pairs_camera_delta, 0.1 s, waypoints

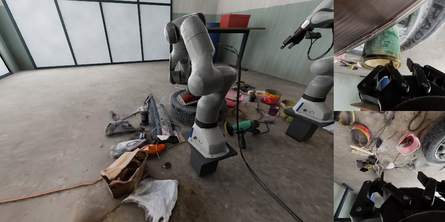R 972 -514 1124, -17 51 84, -95 15 -28, 87. L 195 -270 1340, 19 32 93, -96 -14 25, 43. Camera 740, 0 -86 -51

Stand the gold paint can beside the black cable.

L: position x=+1 y=+1 z=+3 rotation rx=-0.1 ry=-0.4 rz=+0.5 grip=-1
